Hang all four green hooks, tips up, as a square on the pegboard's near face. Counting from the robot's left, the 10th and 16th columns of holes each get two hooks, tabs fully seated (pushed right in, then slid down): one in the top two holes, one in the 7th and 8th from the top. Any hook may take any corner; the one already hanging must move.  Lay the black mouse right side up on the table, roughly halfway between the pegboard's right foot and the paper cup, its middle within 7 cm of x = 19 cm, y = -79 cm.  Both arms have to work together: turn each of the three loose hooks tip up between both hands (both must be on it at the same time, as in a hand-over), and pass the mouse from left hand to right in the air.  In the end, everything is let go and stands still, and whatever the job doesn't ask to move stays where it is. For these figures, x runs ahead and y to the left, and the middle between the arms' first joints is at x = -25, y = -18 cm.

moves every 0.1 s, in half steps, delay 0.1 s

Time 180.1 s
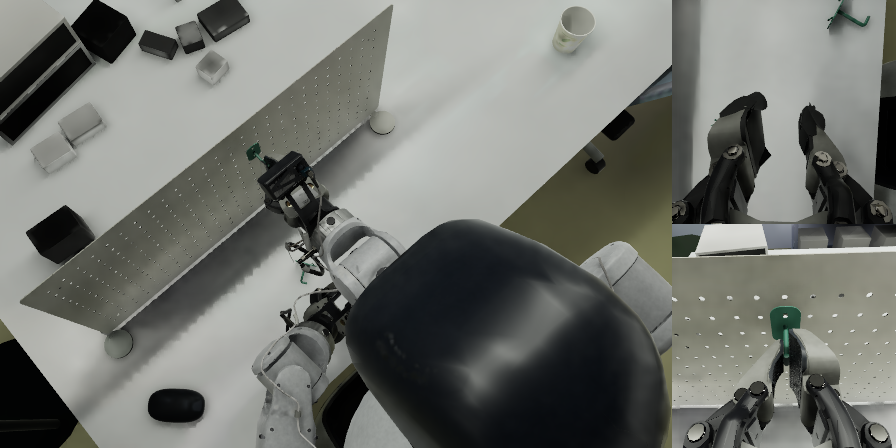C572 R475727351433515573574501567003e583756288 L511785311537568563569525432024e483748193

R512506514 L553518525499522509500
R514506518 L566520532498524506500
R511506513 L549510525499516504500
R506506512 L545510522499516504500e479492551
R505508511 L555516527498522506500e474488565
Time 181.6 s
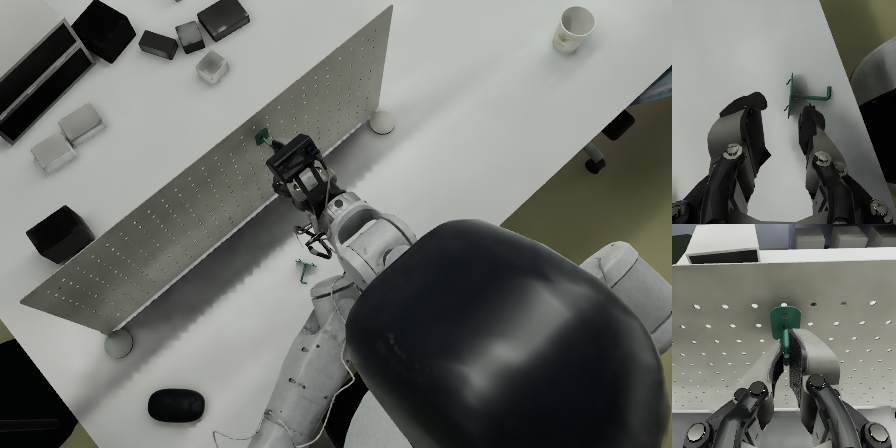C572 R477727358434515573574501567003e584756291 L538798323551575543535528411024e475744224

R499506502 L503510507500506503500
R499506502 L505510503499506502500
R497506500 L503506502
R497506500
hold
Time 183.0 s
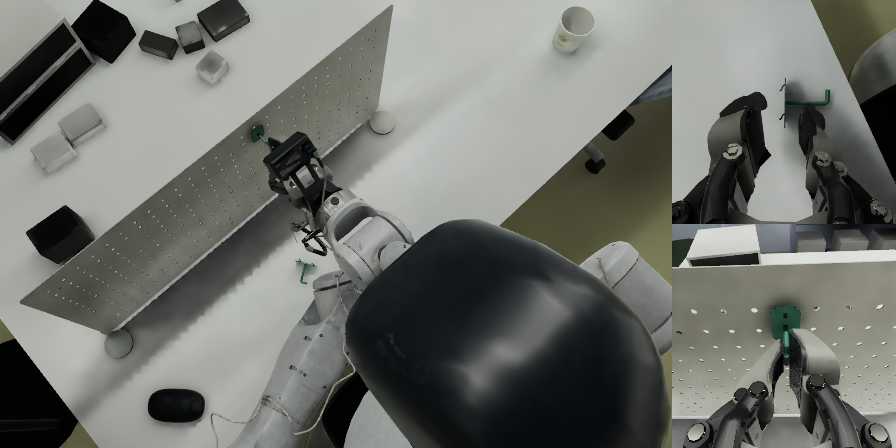C572 R476728359433513573574502567003e584756292 L539802323553575539528528408024e472741229

R494498508 L496514502e483484517
R497502505 L496514502
R499504502 L494516501
R500506500 L495514504
R500508500 L499510504
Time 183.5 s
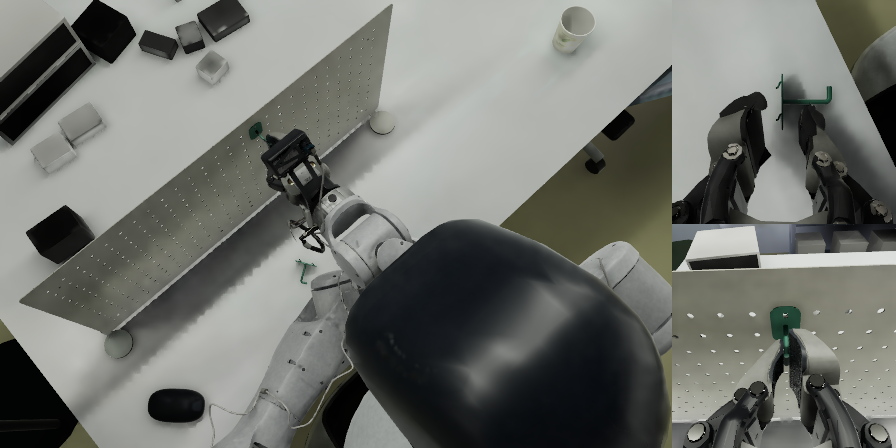C572 R475728360433513574574501567003e583756293 L539806324553575539527528408024e470739231

R502510501 L501510506
R500510503 L499510504
R500508503 L500506503500500500476e495492511
R500506503 L499502502499500502476e493492507
R502504501 L497500500499500502487
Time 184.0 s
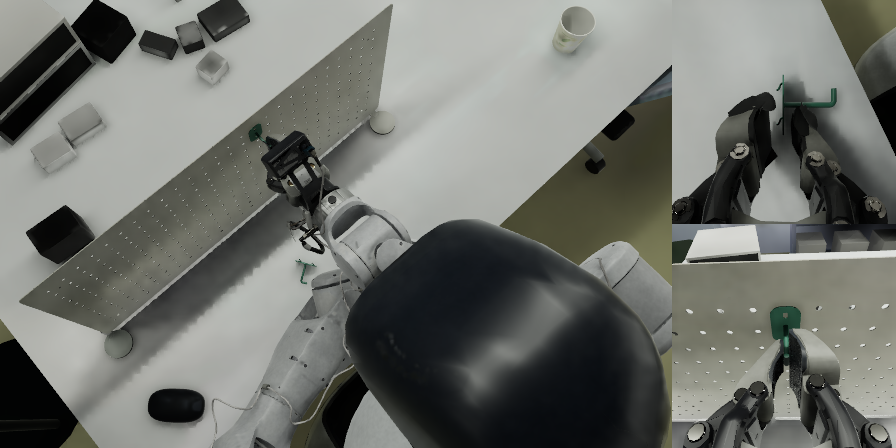C572 R475729360433513573574502567003e584756292 L539808325553575539527528408009e470738233

R502502501 L500500500500500500495
R502502501 L500500500500500500495
R500502503 L500500500500500500495
R500502503
R502504501
R502504501
R500502503
R500502503
R502504501
R502504501
R500502503
R500502503498500499516
R502504501498500499516
R503502502500500500512
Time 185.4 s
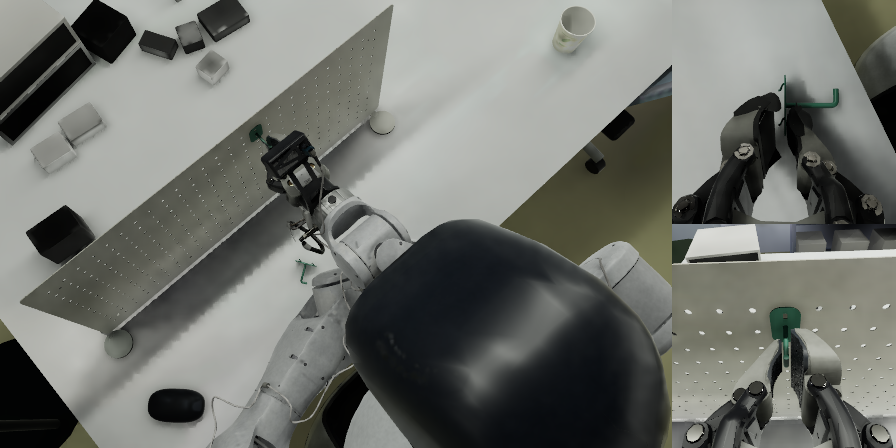C572 R475729360433513573574502567011e584756292 L539808325553576539527528408005e470738233

hold
hold
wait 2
R510500490 L490472497503496495495
R517500480 L481442496507492490495
R520500475 L478432497506490487495
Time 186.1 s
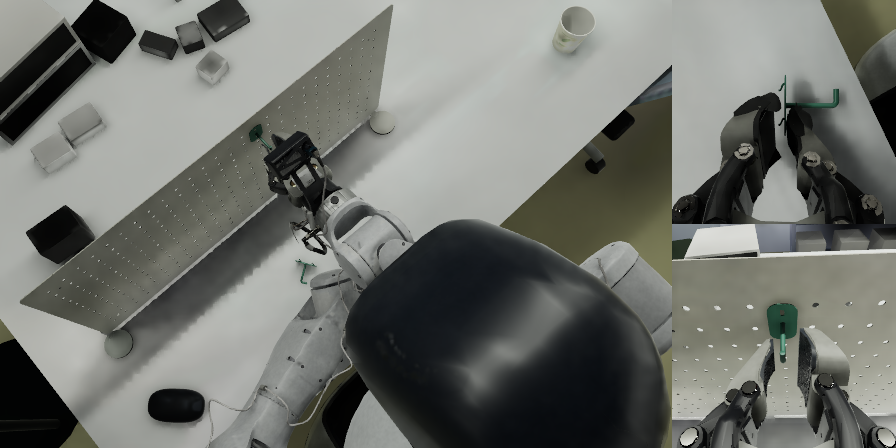C572 R476729360433513573574502567018e585756291 L538804325554574541529529409005e468738231

R521504473497498500500 L463448491510488483495
R524506473496496502500 L446462486512484479495
R523508475495494504500 L437478482509484484495
R517510480492492504500 L441472483510486483495
R513514485489488505500 L438468483512484479495
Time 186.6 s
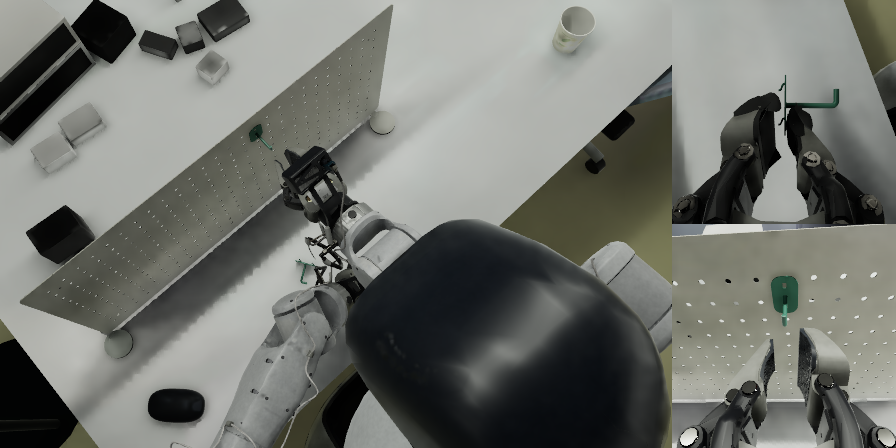C572 R481730353430514570572505570018e592756288 L527792322558561553543532416005e459737218

R513512489491490506500 L438476483510484483495
R514512490492490504500 L443476484510486483495
R512514486489488505500 L440468484511486481495
R513512492492490504500 L439474486510486483495
R513514492492490504500 L441472490510484483495
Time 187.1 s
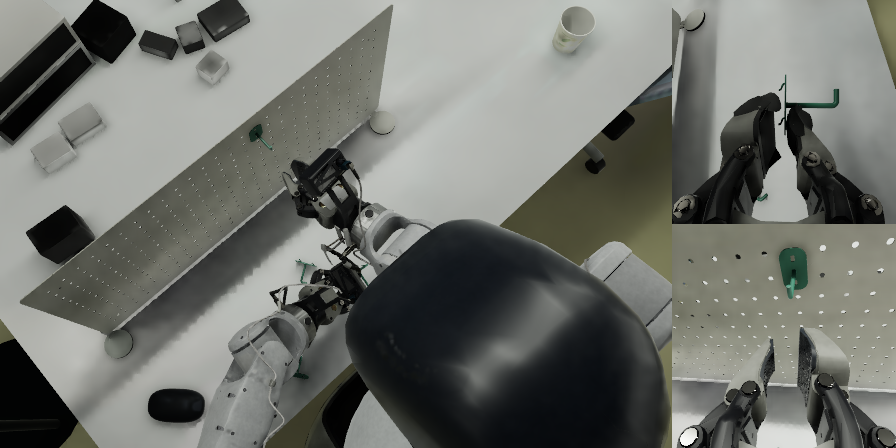C572 R484734349422517561563515576018e600755286 L512785319560545566559531426005e454735204

R513516489488488506500 L438468490512482479495
R513514492491490506500 L447474492510486483495e503498461
R514514490492490504500 L449474496510486483495e506500467
R514516488489488505500 L444464502512482479495
R512512494490492503500 L452476503509486484495
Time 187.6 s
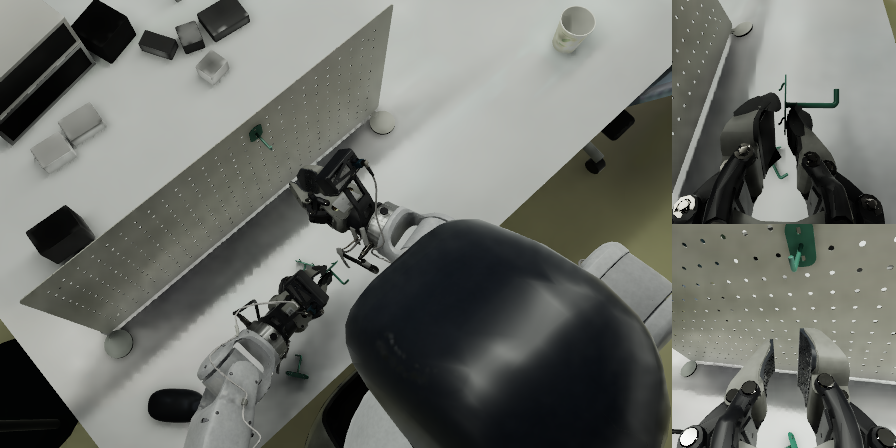C572 R486737346415517550553525581018e607754285 L499776319556527578573527438005e453733195

R513514492489490505500 L457472509510486483495
R513516485488486506500 L453460518512482476495
R513514495492492504500 L462470515509486484495
R512512494492492504500 L473470525510486485495
R513514489489488505500 L473458538512484479495
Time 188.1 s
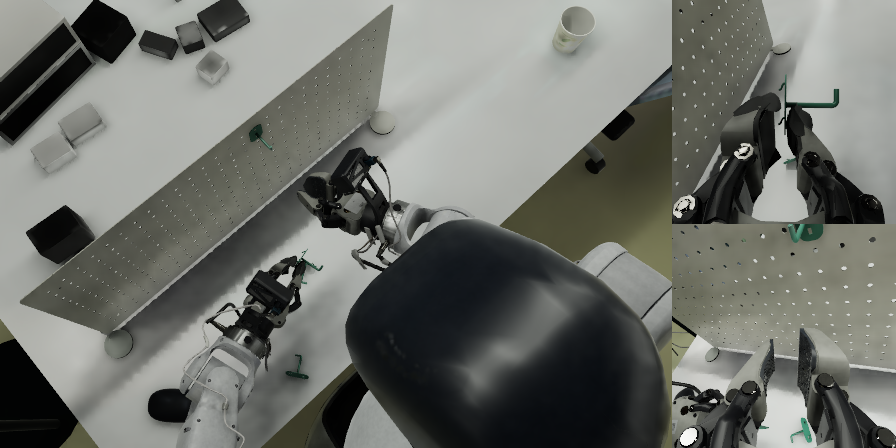C572 R489740343410517540544535583018e612752283 L488768322549511587584520450006e454734193

R512516494492490504500 L480464532510486483495
R511516495492492504500 L483464537509486484495
R511518491490490503500 L486460544511486481495
R511516491490490503500 L488458545512488484495
R507512497494496501500 L493476527507492490495
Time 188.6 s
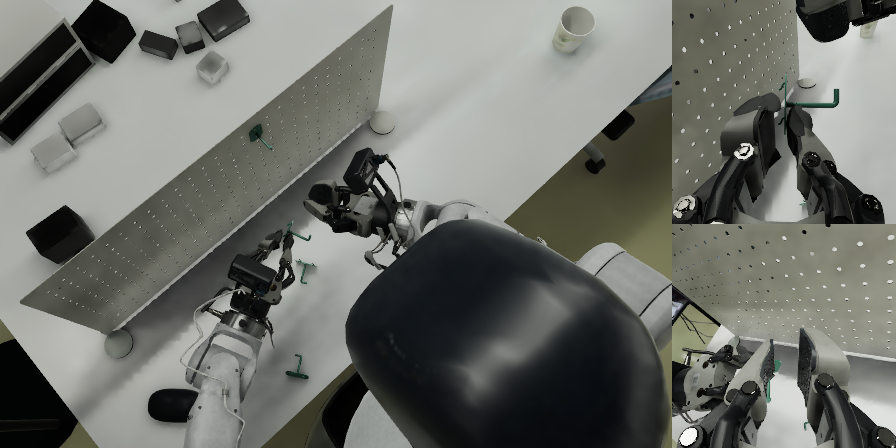C572 R491743340406516529533544583018e617750283 L483758332538496592592510463006e458737197

R506510499497496500500 L494478523506494492495e520514514
R505508496496494502500 L493478524507494490495
R507510497496496502500 L493480524504492491495
R505508496496498502500 L493484517503494492495
R504506498497498500500 L495486514505496493495
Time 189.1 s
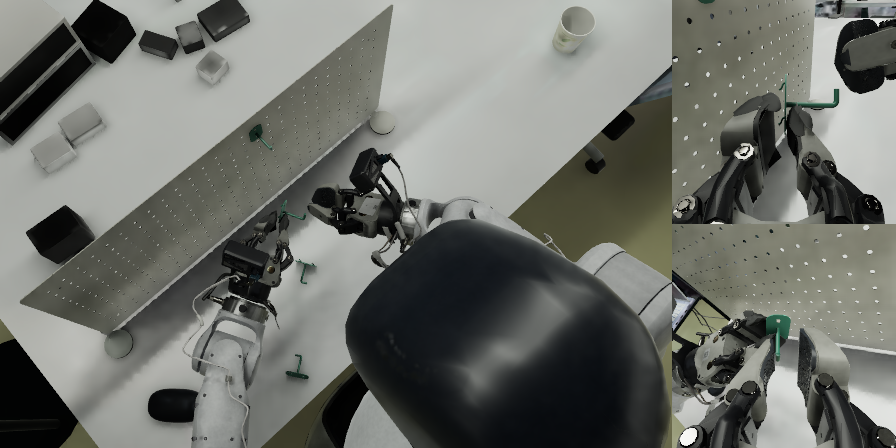C572 R492745339404515524528548583018e619750283 L482752339532489594595504468006e462740201

R503506500497498500500 L496490512503496495495
R503506500497498500500 L496490512503496495495
R504506498497498500500 L496488509503496495495
R502504497 L496488509
R501506498497498500500 L495488511502498497495
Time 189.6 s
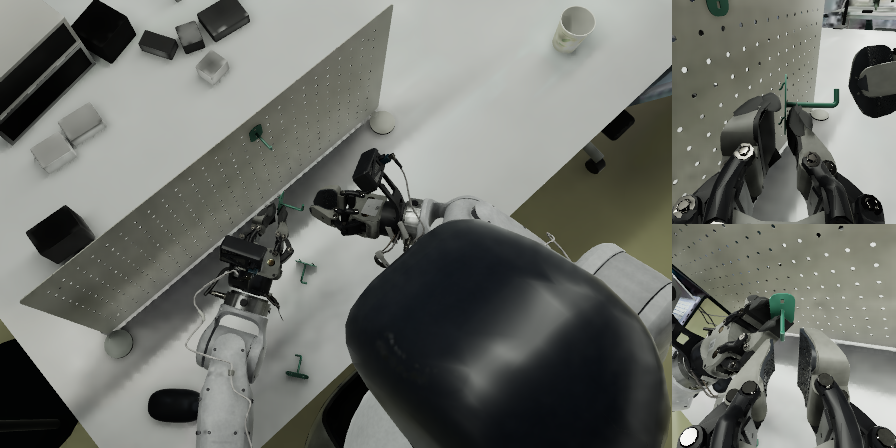C572 R493746338404514522526550583018e619749282 L481750341529486595596501471006e463741203

R500504500 L497492508
R502504501 L498496503
hold
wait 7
R487500501
R476502503
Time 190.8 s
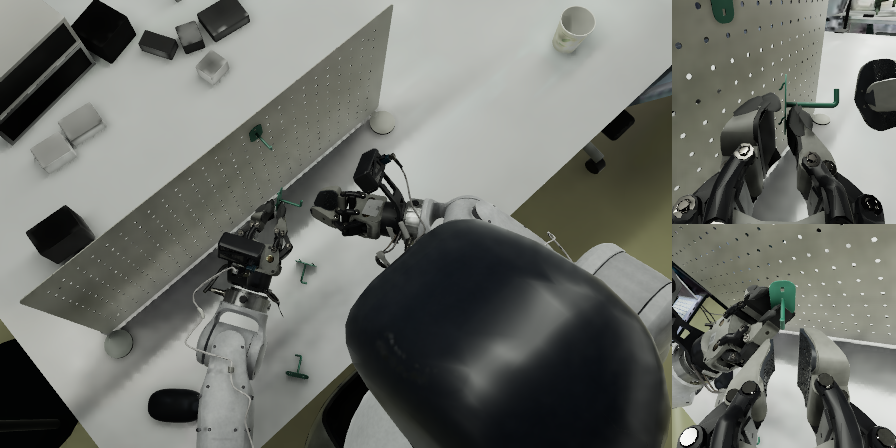C572 R493746338403515521526551582018e619749282 L480749342528485595596500472006e464742204

R479500502
R482498502
R482498504
R482498504
R488498504
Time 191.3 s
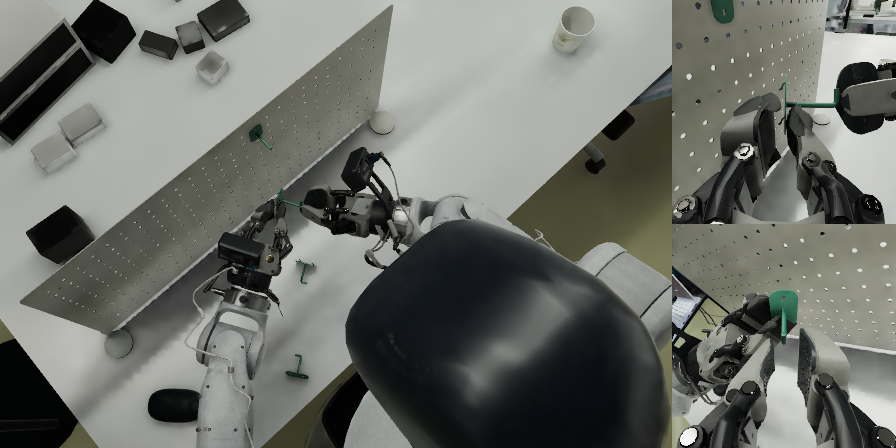C572 R488747339403515521526551582018e615751284 L480749342528485595596500472006e464742204

R489498502
R486498502
R483498503
R485498504
R492500501501500498483
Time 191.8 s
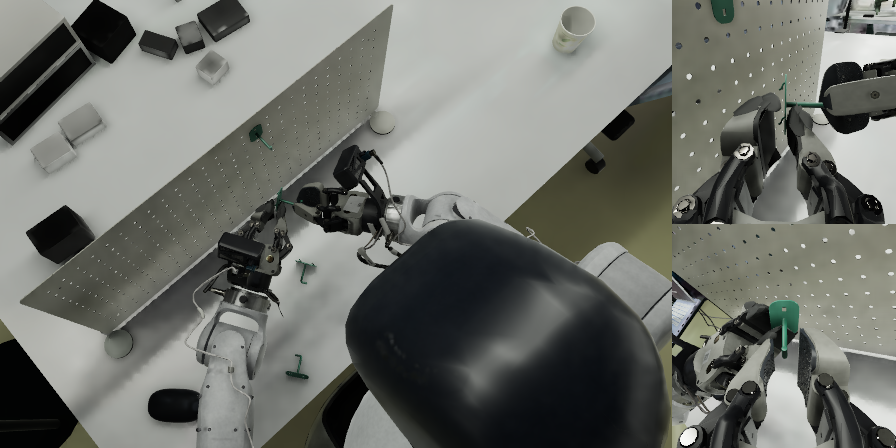C572 R486747340403515521526551582018e613752286 L480749342528485595596500472006e464742204

R497500500501500498483
R498498499500500500492
hold
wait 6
L500500500500500500515
L500500500500500500515
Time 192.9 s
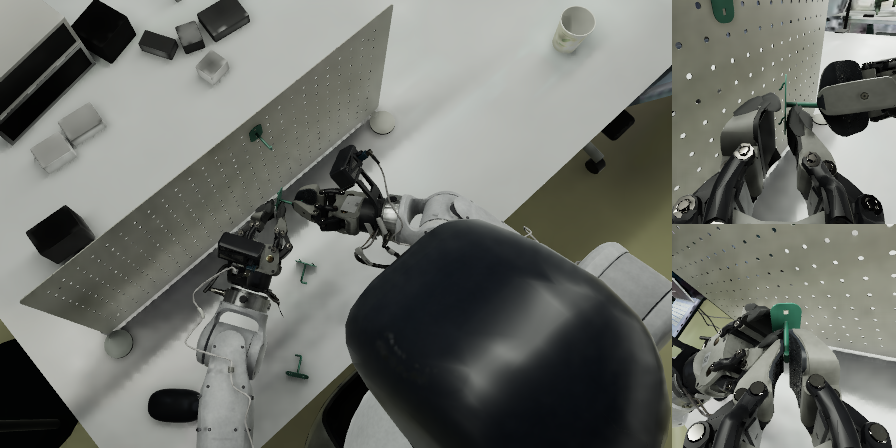C572 R485747340403515521526550582003e612752286 L480749342528485595596500472006e464742204

L500500500500500500511
hold
hold
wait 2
R500500503 L492498473493498503500
R501502506 L483494444487498505500
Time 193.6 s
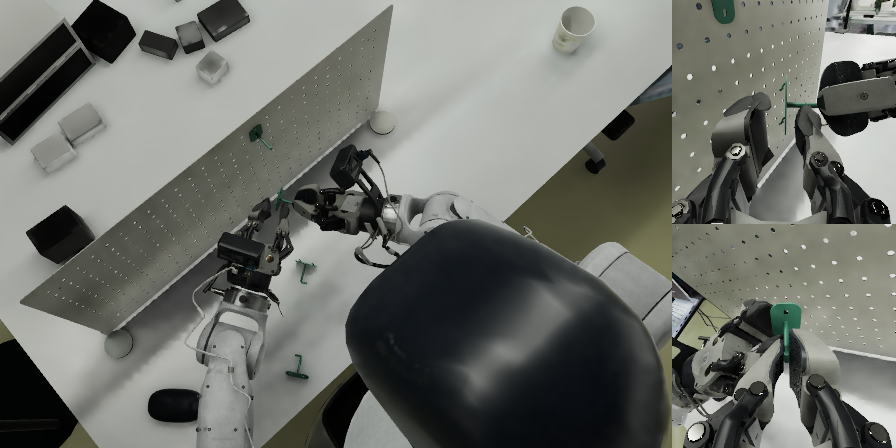C572 R485747340403515521526550582003e612752286 L480749342527485595596500472019e463741203

R501504506 L480494432485498507500
R501506508 L485524445481500509540
R502504511 L488554458476500510540
R502504511 L490558469477498508530
R473492503509510494498 L496558475477498508511
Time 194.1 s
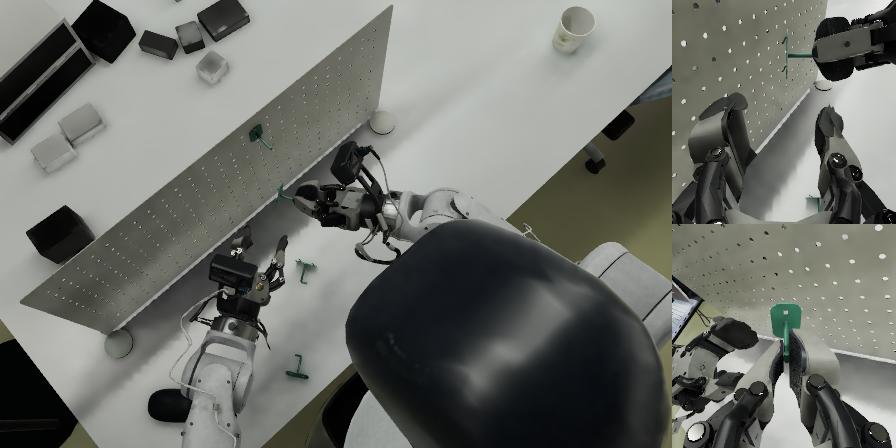C572 R485747342403515521526550582003e610753287 L476754330526503596596503474054e459737191

R446480496515518489498 L500562476474498509500
R437464482515516493498 L501558478474498509500
R438462480515516493498 L510556485476500510500e510506497
R436464479516516492498 L519560494476500510500e515512506
R439466479515514493498 L521552498478498507500
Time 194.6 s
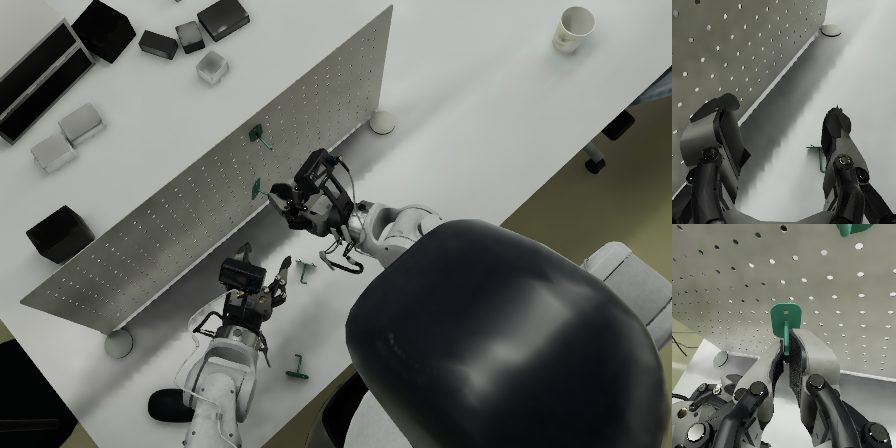C572 R473743342410520539544536582003e598755287 L476769325523526594596506474061e458736188

R442466471516516492498 L528550505477498508500
R442464464517518490498 L536554511473500510500
R447466460515512493498 L538544515479500509500
R452466456515514493498 L536546518479500509500
R457468457516516492498 L538550519477500508500
